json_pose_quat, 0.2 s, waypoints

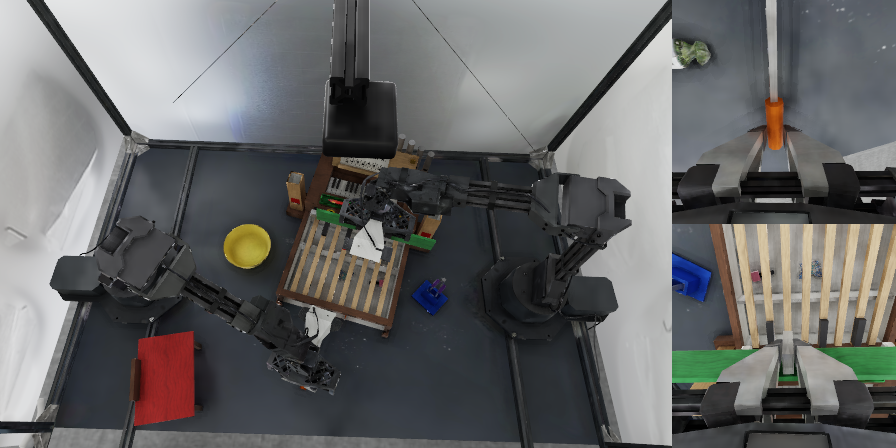R 86 -79 181, -8 2 -100, 24 97 0, 10. L -211 58 29, -18 -5 -98, -32 -94 10, 15. Camera -283 6 998, 43 0 -90, 4 -100 2
{"right": {"position": [0.086, -0.079, 0.181], "rotation": [0.041, -0.123, -0.992, -0.006], "gripper": 0.010}, "left": {"position": [-0.211, 0.058, 0.029], "rotation": [0.038, 0.982, -0.167, -0.083], "gripper": 0.015}}

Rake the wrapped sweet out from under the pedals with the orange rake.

{"right": {"rotation": [0.041, -0.123, -0.992, -0.005], "gripper": 0.000}, "left": {"position": [-0.211, 0.058, 0.033], "rotation": [0.042, 0.981, -0.170, -0.081], "gripper": 0.000}}
